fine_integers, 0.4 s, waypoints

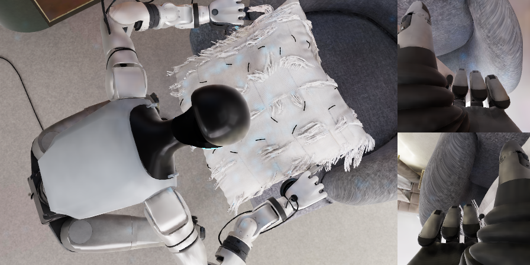R 349 -155 556, 51 16 -84, -81 -25 -53, 84, tips -18 -50 141, -18 -157 134, 4 -85 87, 19 -87 83, 34 -91 75. L 326 296 553, 52 -2 -86, 82 -25 51, 84, tips -24 56 135, -23 162 131, 0 94 84, 15 96 80, 30 99 73. Camera 46 -197 1622, 7 22 -97, 95 -31 0
34887,-15527,55625,-21340,15728,-4574,8354,-1836,-4963,14102,-1804,-15704,13357,416,-8494,8661,1897,-8666,8268,3430,-9106,7524,32550,29600,55339,21696,16639,5895,8394,-2353,5551,13474,-2257,16221,13064,43,9408,8434,1464,9550,8020,2972,9928,7288

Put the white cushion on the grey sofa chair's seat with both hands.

36575,-10498,52975,-22949,14784,-1944,8400,-1836,-4963,14102,-1826,-15758,13321,416,-8494,8661,1897,-8666,8269,3430,-9107,7524,36086,25931,52353,22863,16131,3070,8400,-2352,5550,13473,-2260,16227,13060,43,9408,8433,1463,9551,8018,2972,9928,7288
